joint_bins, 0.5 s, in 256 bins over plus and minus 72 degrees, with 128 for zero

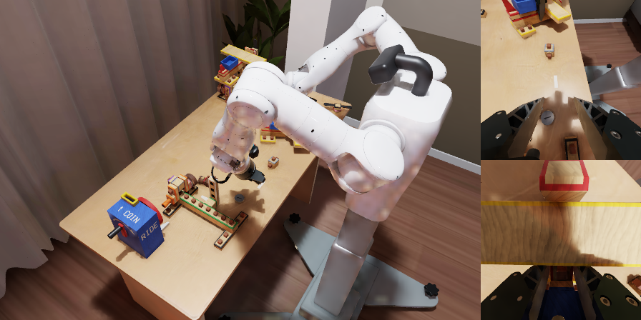R joints 11 -42 -51 -93 -77 -41 5, 411 -262 27, 9 6 -99, -56 83 0, 31. L joints -34 -72 82 -106 -82 -17 -23, 353 100 101, -4 -50 -87, -100 8 0, 49. Camera -79 816 1036, 39 -58 -71, -83 -56 0

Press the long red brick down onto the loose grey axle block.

131 113 136 130 176 124 159 0 128 128 128 128 128 128 128 157
